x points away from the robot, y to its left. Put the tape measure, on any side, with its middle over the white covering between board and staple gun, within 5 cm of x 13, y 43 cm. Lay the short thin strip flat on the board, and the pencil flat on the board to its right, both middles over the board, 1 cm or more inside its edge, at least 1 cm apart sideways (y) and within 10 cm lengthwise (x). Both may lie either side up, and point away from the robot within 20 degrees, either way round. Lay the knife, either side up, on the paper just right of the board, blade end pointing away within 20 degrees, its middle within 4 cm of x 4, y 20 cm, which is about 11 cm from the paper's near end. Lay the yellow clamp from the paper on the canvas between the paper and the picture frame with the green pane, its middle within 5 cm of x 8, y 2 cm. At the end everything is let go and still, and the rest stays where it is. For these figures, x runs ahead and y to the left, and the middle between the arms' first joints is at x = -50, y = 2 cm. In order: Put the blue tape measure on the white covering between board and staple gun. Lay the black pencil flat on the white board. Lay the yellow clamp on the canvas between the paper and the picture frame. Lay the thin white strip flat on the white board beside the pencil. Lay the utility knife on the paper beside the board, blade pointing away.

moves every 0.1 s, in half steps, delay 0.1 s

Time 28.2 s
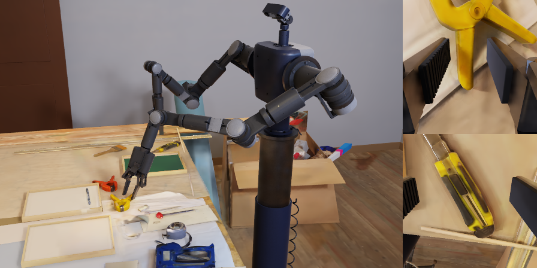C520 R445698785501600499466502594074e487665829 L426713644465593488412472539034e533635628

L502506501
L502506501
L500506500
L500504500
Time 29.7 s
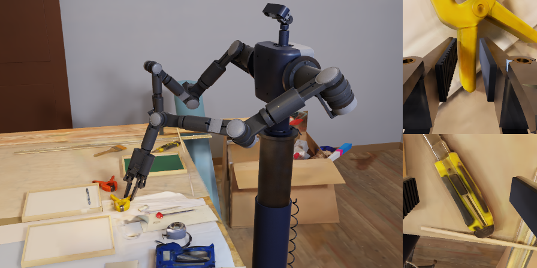C520 R445698785501600499466502594074e487665829 L426714644465593488412472539020e533636628

L500500500500500500495
L500500500500500500492
L499500502500500500495
L500500500500500500495
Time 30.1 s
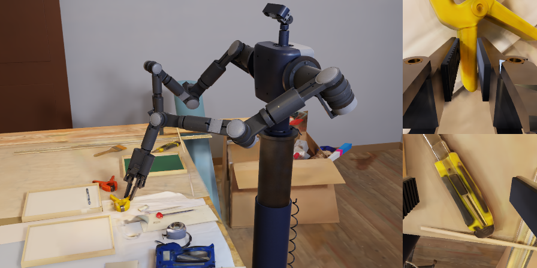C520 R445698785501600499466502594074e487665829 L426714644465593488412472539016e533636628

L500490500500500500495
L500484500500500500505
L500480500
L501478503
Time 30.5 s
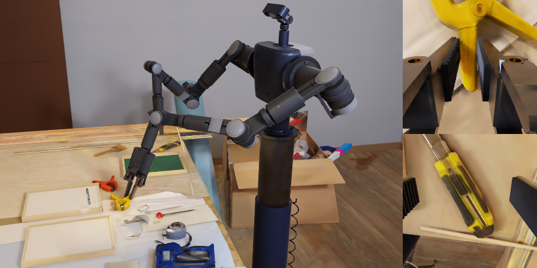C520 R445698785501600499466502594074e487665829 L427712644465593487412472539016e533635628

L503478503
L502480505
L502480505
L504478506
